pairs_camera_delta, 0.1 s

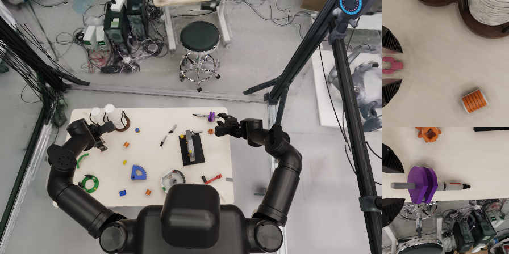R 173 -50 1365, -41 -33 85, 0 -93 -36, 35. L -512 110 1329, 1 38 92, 49 80 -34, 35. Camera 1288, -1 -38 -93

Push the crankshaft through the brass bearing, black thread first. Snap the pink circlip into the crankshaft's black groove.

R: position x=-5 y=-1 z=+6 rotation rx=-0.2 ry=-0.3 rz=+0.1 grip=-1 | L: position x=+1 y=+3 z=+7 rotation rx=+0.0 ry=+0.3 rz=+0.3 grip=-1
